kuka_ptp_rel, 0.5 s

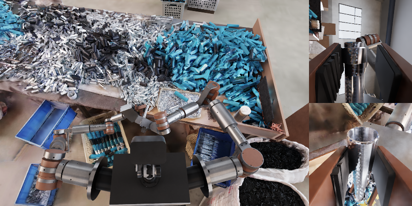R joints -7 95 17 -108 46 100 -45, 311 43 215, 51 40 -76, 20 80 56, 21. L joints -114 -62 164 -95 -25 -39 -106, 412 29 209, 12 -91 40, 11 41 90, 29. Camera -149 -18 1222, 51 -1 -86, -2 -100 0

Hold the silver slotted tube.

R: PTP_REL {A1 0.02, A2 0.00, A3 -0.03, A4 0.01, A5 -0.01, A6 -0.07, A7 0.05}
R: GRIP(0.0)
L: PTP_REL {A1 0.31, A2 -2.79, A3 -4.98, A4 6.19, A5 12.75, A6 -3.81, A7 -12.55}
L: GRIP(0.0)
